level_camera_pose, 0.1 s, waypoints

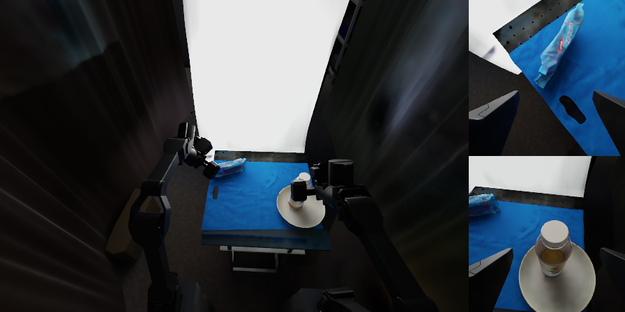R 256 601 409, -7 65 76, 100 0 10, 86. L -120 685 559, 35 85 40, 74 1 -67, 71. Camera 840, -1 75 66, 100 1 0
R564650352493565576600500510086 L470671390535585540574501433071

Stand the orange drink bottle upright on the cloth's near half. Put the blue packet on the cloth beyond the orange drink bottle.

L475680397538588528561499421070
